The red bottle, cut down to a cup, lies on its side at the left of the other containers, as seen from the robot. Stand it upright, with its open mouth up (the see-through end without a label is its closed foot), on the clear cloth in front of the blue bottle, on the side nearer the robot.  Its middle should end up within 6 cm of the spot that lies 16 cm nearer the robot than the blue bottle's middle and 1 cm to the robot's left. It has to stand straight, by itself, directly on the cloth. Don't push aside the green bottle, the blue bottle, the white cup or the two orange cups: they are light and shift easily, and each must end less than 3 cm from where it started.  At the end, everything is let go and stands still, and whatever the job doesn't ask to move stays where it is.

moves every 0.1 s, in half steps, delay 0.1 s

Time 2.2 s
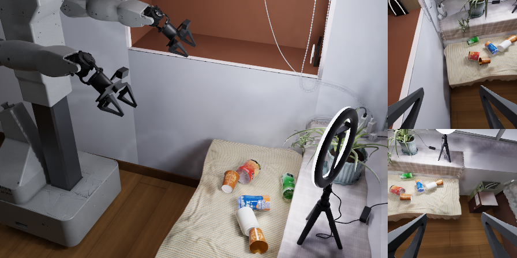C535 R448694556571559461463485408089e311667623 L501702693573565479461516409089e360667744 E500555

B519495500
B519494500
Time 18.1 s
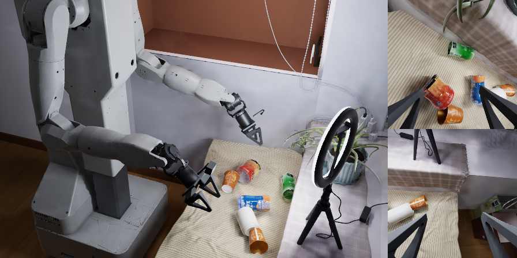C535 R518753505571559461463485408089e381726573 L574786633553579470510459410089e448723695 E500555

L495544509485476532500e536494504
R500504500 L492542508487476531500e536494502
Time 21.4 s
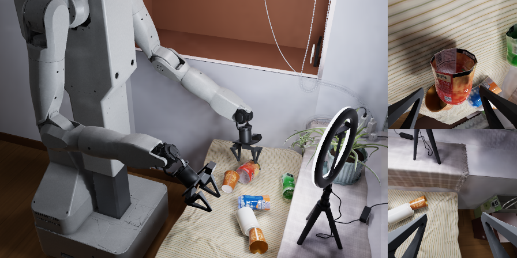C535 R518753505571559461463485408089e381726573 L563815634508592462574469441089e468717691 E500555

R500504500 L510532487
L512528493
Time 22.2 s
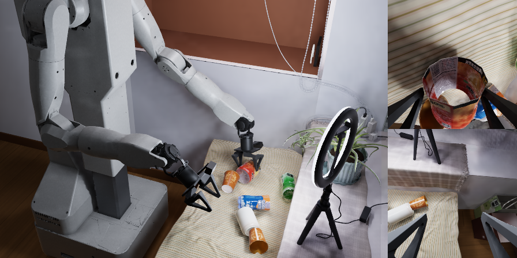C535 R518753505571559461463485408089e381726573 L566823632509592462574469441089e475714683 E500555

L501518491
R500504500 L502516488
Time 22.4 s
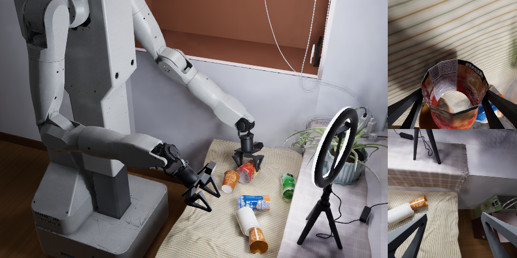C535 R518753505571559461463485408089e381726573 L566825632509592462574469441089e476714682 E500555

L502510488500502500495
L501504491500502500495
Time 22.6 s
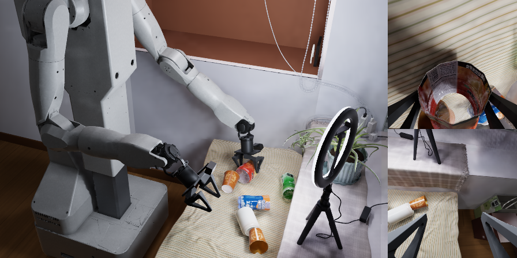C535 R518753505571559461463485408089e381726573 L566826632508592462574469441088e477713680 E500555

L500502494500500500492
L498504496500500500492
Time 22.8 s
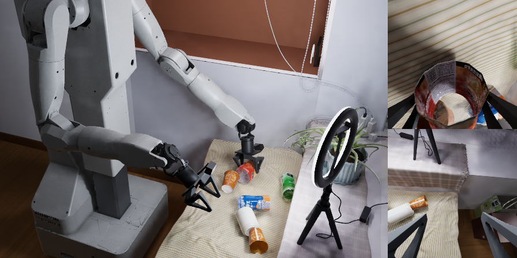C535 R518753505571559461463485408089e381726573 L566826631508592462574469441083e478713680 E500555

L496504495500500500492
R500504500 L496506495500502500495
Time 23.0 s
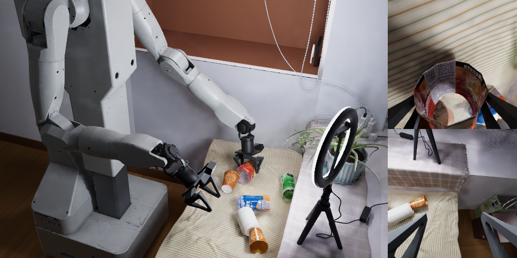C535 R518753505571559461463485408089e381726573 L566826631508592462574469441081e478713680 E500555

L497506497500500500495
L499504498500500500506
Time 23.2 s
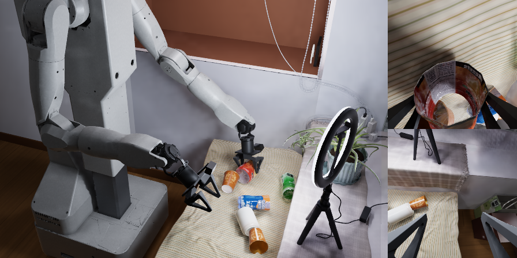C535 R518753505571559461463485408089e381726573 L566826631508592462574469440081e478713680 E500555

R500504500 L497504497
L499504498
L499504498
R500504500
R500504500 L500504500
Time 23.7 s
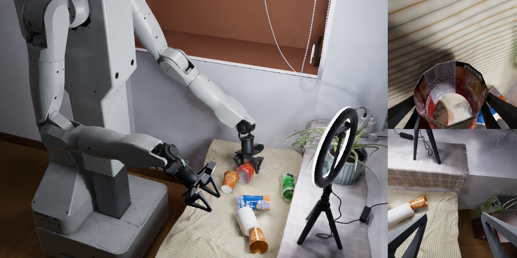C535 R518753505571559461463485408089e381726573 L566826631508592462574469440081e478713680 E500555

L501504502
hold
R500504500 L500504500
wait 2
R500504500
R500504500
R500504500 L508500510
L517498521
R500504500 L520484526
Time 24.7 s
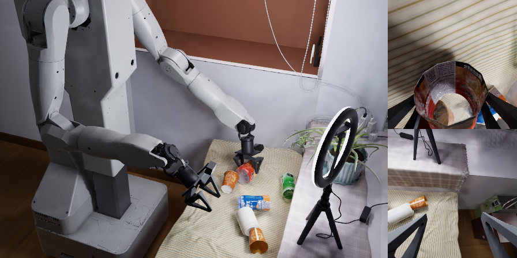C535 R518753505571559461463485408089e381726573 L566826630508592462574469440081e478713680 E500555

L522470526
R498504501 L518446523502506488500
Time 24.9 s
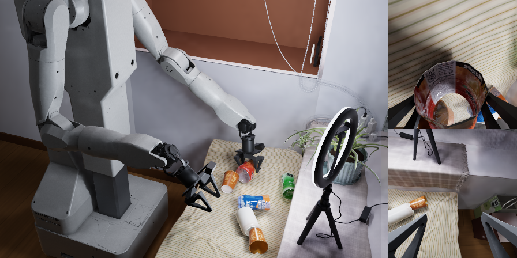C535 R518753505571559461463485408089e381726573 L568824631508592462573469439081e478713681 E500555

R498504501 L510434520504512479500
L497440519508516473500
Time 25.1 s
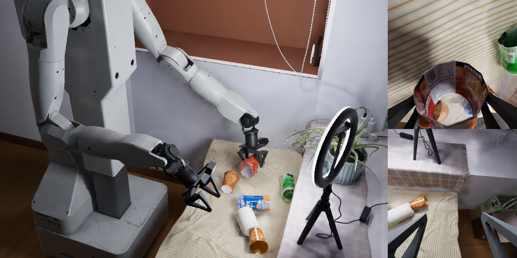C535 R518753505571559461463485408089e381726573 L572816632512591461570465438081e476714686 E500555

L492450523512518471500
L490448513509520470500
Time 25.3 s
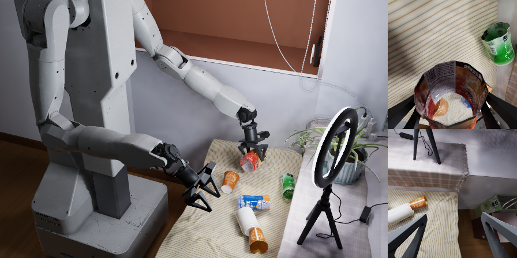C535 R518753505571559461463485408089e381726573 L572809633519591464562460433081e471716694 E500555

L490442508508520468500
L483446496508518468500
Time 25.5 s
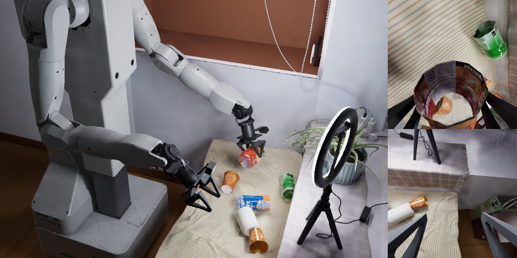C535 R518753505571559461463485408089e381726573 L571803633526590465552456427081e467717701 E500555

L473454487509518470500
L459470474507520471500e472500553
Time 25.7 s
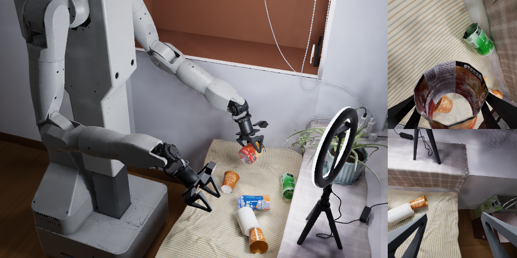C535 R518753505571559461463485408089e381726573 L570797633535588466542453422081e463717707 E500555

L454482467507520471500e473500544
R500504500 L451494466509520470500
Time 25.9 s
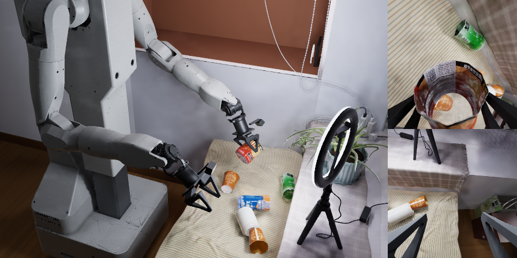C535 R518753505571559461463485408089e381726573 L565794628542584466531451418081e460717711 E500555

L453500465509518470500
L455504465507518471500
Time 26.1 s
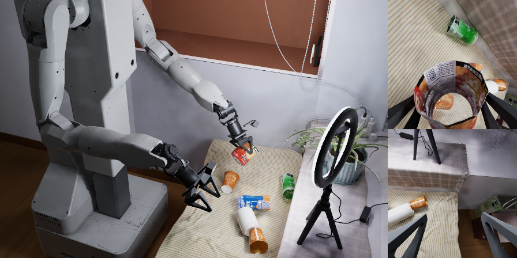C535 R518753505571559461463485408089e381726573 L561793624549580465519452415081e458717713 E500555

R500504500 L453508461507520471500
L452508462509520470500
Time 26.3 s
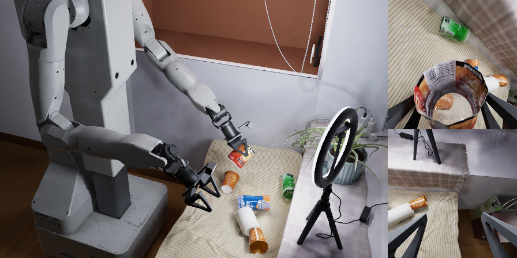C535 R518753505571559461463485408089e381726573 L556792620555575464508452412081e456717714 E500555

L452508464507518471500
R500504500 L456506462507518471500
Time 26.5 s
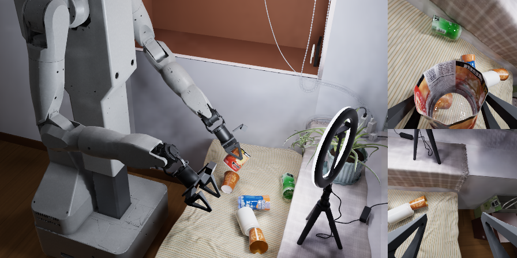C535 R518753505571559461463485408089e381726573 L551793615561570462496455411081e454718715 E500555

L456508462507518471500
L454506458507520471500
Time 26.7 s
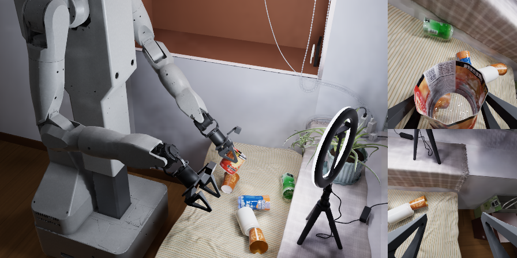C535 R518753505571559461463485408089e381726573 L547793611566564460485459410081e452718715 E500555

R500504500 L455508460507518471500
R500504500 L454510456507518471500
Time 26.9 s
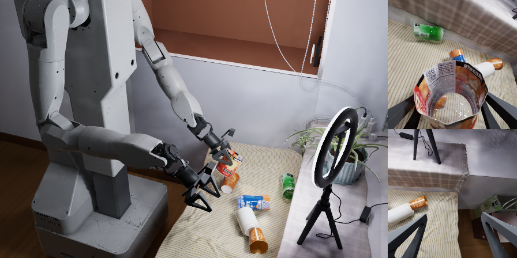C535 R518753505571559461463485408089e381726573 L543793607570558457474464410081e452718715 E500555

L456512456507518471500
R500504500 L456518456507520471500
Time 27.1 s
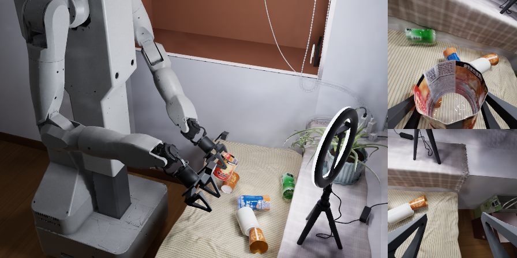C535 R518753505571559461463485408089e381726573 L537794603572551454464471411081e450719714 E500555

L461522458507520469500
L471530462507518469500
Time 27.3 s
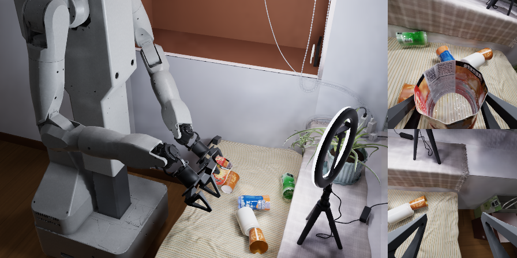C535 R518753505571559461463485408089e381726573 L531796598574545450455478414081e449720712 E500555

L475540465507518471500
L480552474507518471500
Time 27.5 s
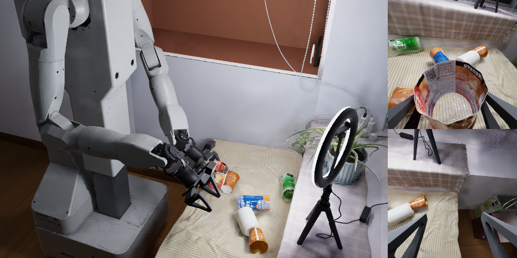C535 R518753505571559461463485408089e381726573 L528799595575538446447486417081e449721708 E500555

L487554479507518471500
R501504502 L498538490506510482500
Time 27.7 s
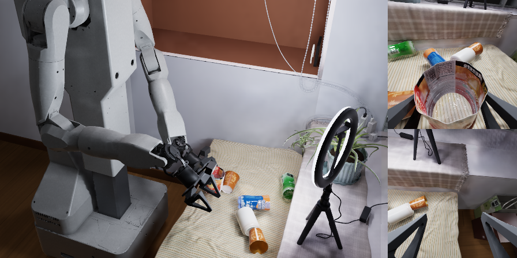C535 R518753505571559461463485408089e381726573 L525804592575531441440494420081e449722704 E500555

L504532494502504490500
L504528494501504491500
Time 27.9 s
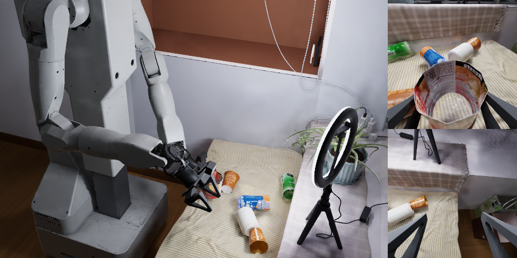C535 R518753505571559461463485408089e381726573 L524809591574529439437499423081e450722700 E500555

L504532494501504493500
R500504500 L502522495500504496500
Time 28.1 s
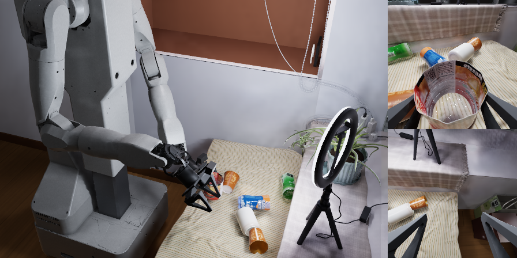C535 R518753505571559461463485408089e381726573 L525811591574526439436501423081e450723697 E500555

R500504500 L501520497
R500504500 L504518498
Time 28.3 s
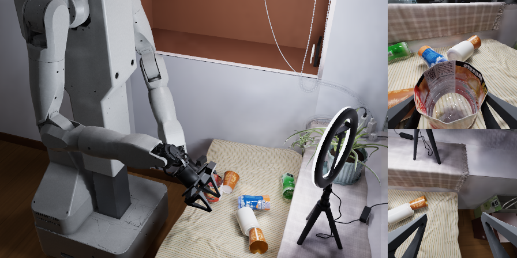C535 R518753505571559461463485408089e381726573 L524813591574526438435502424081e450723695 E500555

L504518498
L504516498
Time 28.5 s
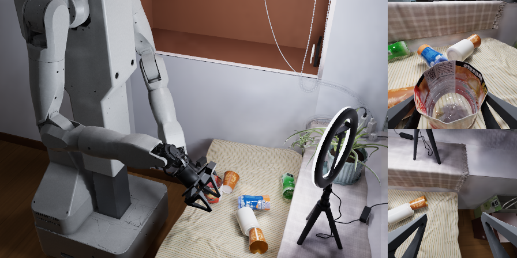C535 R518753505571559461463485408089e381726573 L524815591574526438435503424081e450723693 E500555

L504516498
L504518498
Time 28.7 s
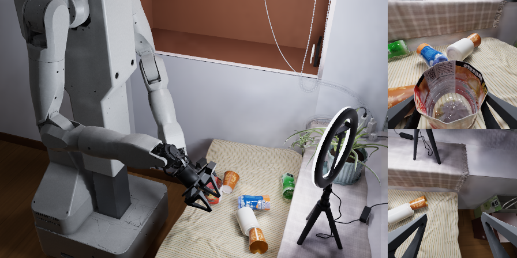C535 R518753505571559461463485408089e381726573 L524816591574526437435503424081e450723692 E500555

L504512498
L504504498
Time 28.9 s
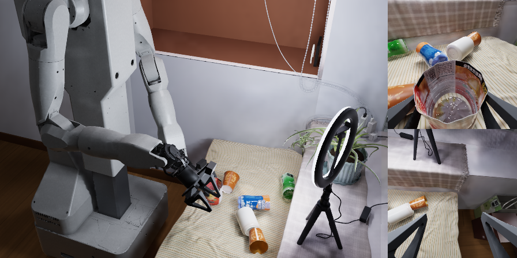C535 R518753505571559461463485408089e381726573 L524817591574525437435503424081e449724690 E500555

R500504500 L502504499
L503504503
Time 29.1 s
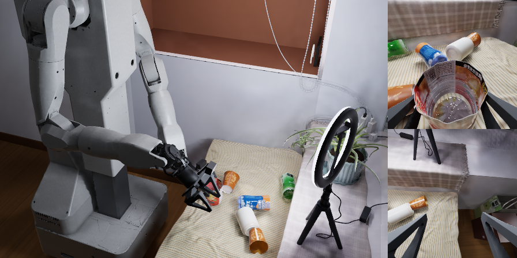C535 R518753505571559461463485408089e381726573 L524817590574525437435502424081e449724690 E500555

L503504503
L503506503
L503504501
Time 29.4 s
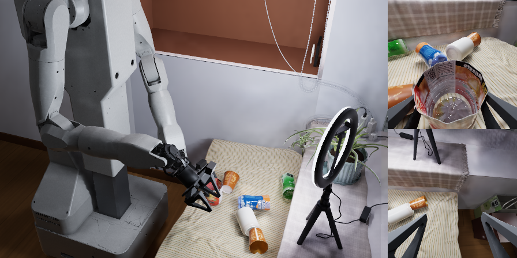C535 R518753505571559461463485408089e381726573 L524817590574525437435502424081e449724690 E500555

L503504501
L501504502
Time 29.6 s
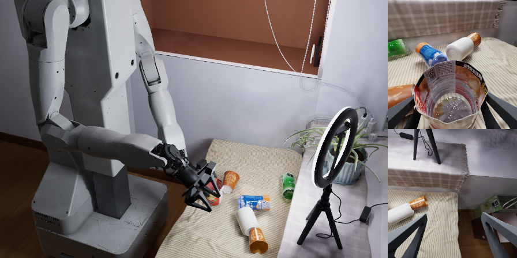C535 R518753505571559461463485408089e381726573 L525817590574525437435502424081e450724690 E500555

hold
L500504500
R499504498 L500504500
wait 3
L501504502
L501504502500500500514
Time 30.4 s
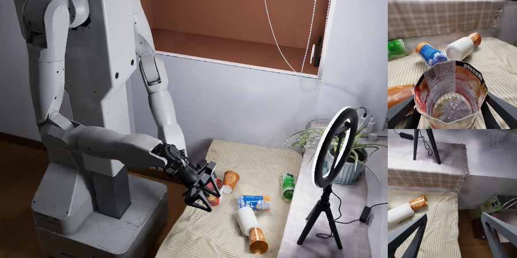C535 R518753505571559461463485408089e381726573 L525817590574525437435502424081e450724690 E500555

L500504500500500500510
R500504500 L500504500500500500507
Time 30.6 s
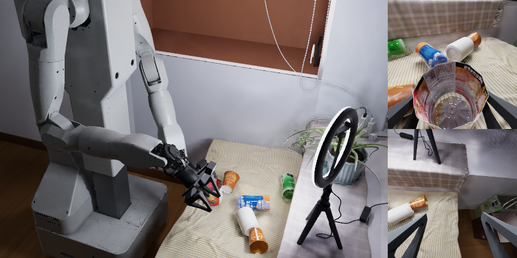C535 R518753505571559461463485408089e381726573 L525817590574525437435502424086e450724690 E500555

R500504500
hold
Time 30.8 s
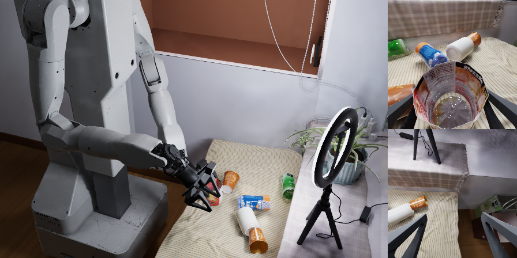C535 R518753505571559461463485408089e381726573 L525817590574525437435502424089e450724690 E500555

hold
R500504500 L479496517
L458488535
L447482550
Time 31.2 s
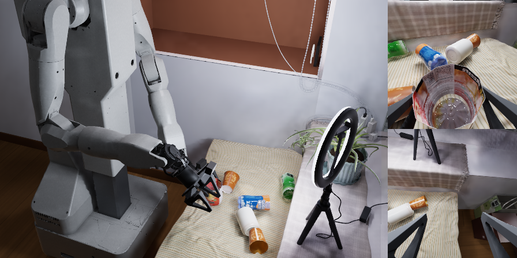C535 R518753505571559461463485408089e381726573 L524814590574524437435501424089e449723692 E500555

L440494560
R500504500 L449496554
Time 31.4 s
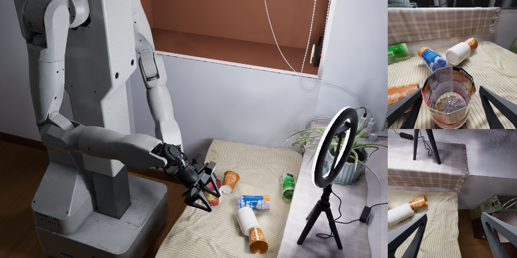C535 R518753505571559461463485408089e381726573 L519812594574524437435501424089e448723700 E500555

L472498531
L468476526
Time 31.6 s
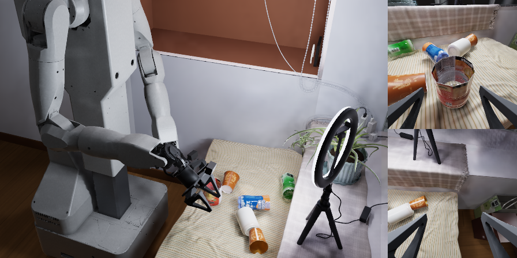C535 R518753505571559461463485408089e381726573 L514812600574525437435502424089e446722706 E500555

L457454533
R500504500 L466464523
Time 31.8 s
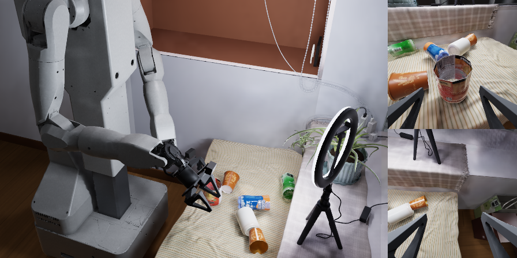C535 R518753505571559461463485408089e381726573 L512807600574525437435502424089e445721710 E500555

R500504500 L483504527
R498504501 L496516517
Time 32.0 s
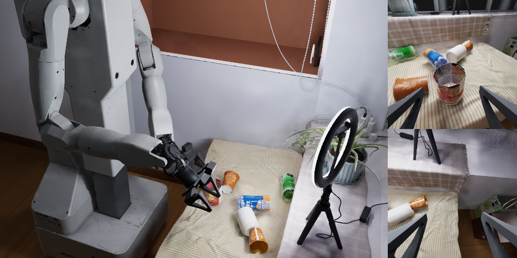C535 R518753505571559461463485408089e381726573 L509804603573524436434502425089e444720715 E500555

L498506505
L497504499
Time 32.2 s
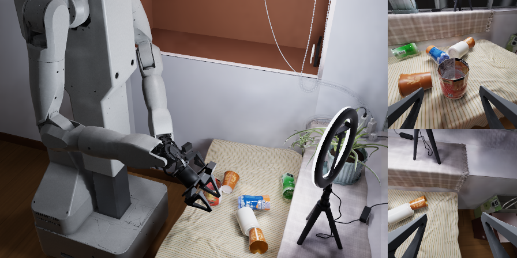C535 R518753505571559461463485408089e381726573 L509805605574525437434503425089e444719716 E500555

L499504498
hold
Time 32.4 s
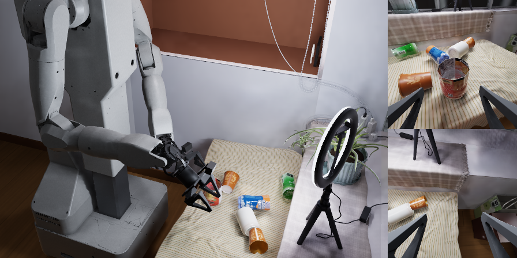C535 R518753505571559461463485408089e381726573 L509805605574525437434503425089e444719716 E500555

hold
hold
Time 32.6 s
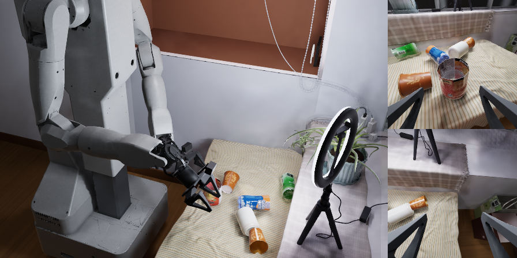C535 R518753505571559461463485408089e381726573 L509805604574525437434503425089e444719716 E500555

hold
hold
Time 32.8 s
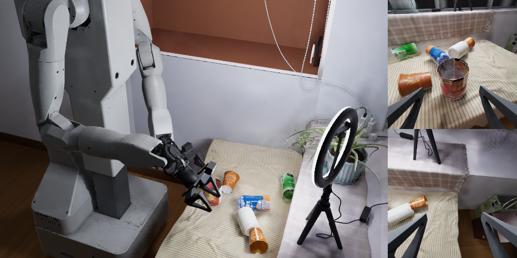C535 R518753505571559461463485408089e381726573 L509805604574525437434503425089e444719716 E500555

hold
hold
